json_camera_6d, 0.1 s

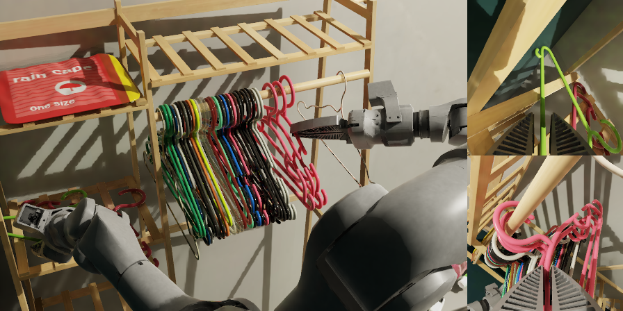R 136 -54 1238, -93 3 36, 35 35 87, 8. L -409 179 1226, -55 20 81, 25 -89 39, 23. Camera 824, 0 -84 -54
{"right": {"position": [0.136, -0.054, 1.238], "rotation": [0.096, -0.936, 0.338, 0.351, 0.349, 0.869], "gripper": 0.008}, "left": {"position": [-0.409, 0.179, 1.226], "rotation": [-0.795, -0.417, -0.440, 0.251, -0.887, 0.387], "gripper": 0.023}}

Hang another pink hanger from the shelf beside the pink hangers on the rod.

{"right": {"position": [0.136, -0.052, 1.239], "rotation": [0.094, -0.931, 0.352, 0.354, 0.362, 0.862], "gripper": 0.000}, "left": {"position": [-0.411, 0.179, 1.228], "rotation": [-0.794, -0.417, -0.442, 0.250, -0.887, 0.389], "gripper": 0.023}}
